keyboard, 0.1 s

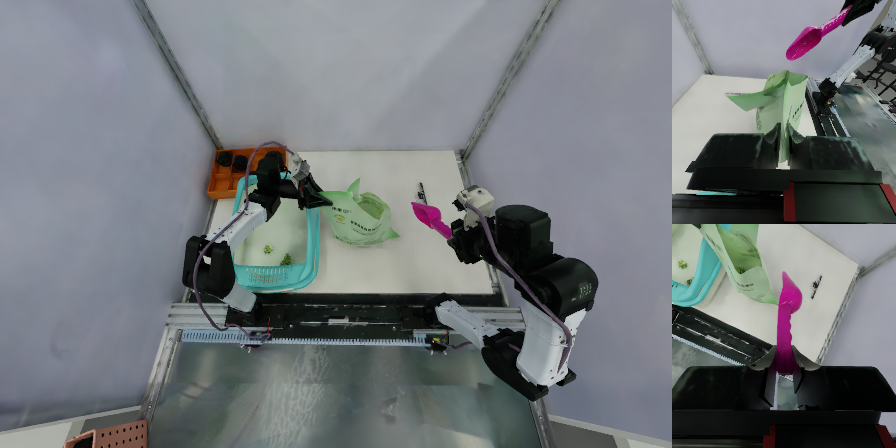R 268 572 276, -25 62 74, 89 -15 43, 20. L -42 684 468, 99 3 -10, -10 -12 -99, 10. Camera 970, -3 87 49, 100 3 0

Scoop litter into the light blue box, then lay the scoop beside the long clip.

R> x20 L> d7 r1 s1 x10
